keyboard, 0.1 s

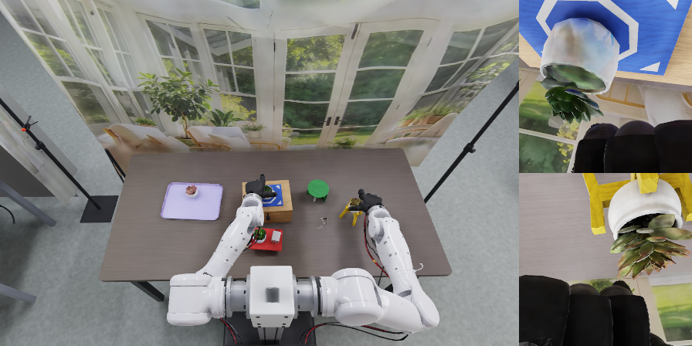R 437 1234 667, -55 75 37, -55 1 -84, 76, tips -19 -95 203, -10 -194 200, -2 -123 118, 10 -123 107, 24 -120 99. L -3 1174 716, 58 74 34, -49 -1 87, 80, tips -55 91 199, -46 191 200, -28 122 116, -12 121 111, 6 120 103. Camera 1365, -2 82 57, 100 2 0

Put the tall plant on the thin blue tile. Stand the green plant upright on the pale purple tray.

R> f9 s1 z2 L> f9 z2
